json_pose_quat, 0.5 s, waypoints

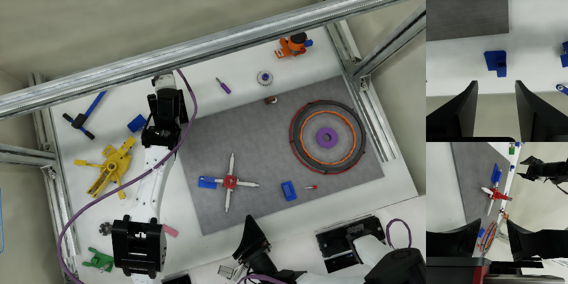R 132 -12 84, 88 27 -40, 37 16 91, 63. L 530 121 73, 68 -6 -73, 10 99 1, 50. Camera 233 70 956, 18 -5 -98, -28 -96 0
{"right": {"position": [0.132, -0.012, 0.084], "rotation": [0.335, 0.485, 0.683, 0.432], "gripper": 0.063}, "left": {"position": [0.530, 0.121, 0.073], "rotation": [0.367, 0.050, 0.929, -0.014], "gripper": 0.050}}

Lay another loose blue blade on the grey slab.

{"right": {"gripper": 0.064}, "left": {"position": [0.545, 0.127, 0.061], "rotation": [0.385, 0.019, 0.923, -0.007], "gripper": 0.049}}
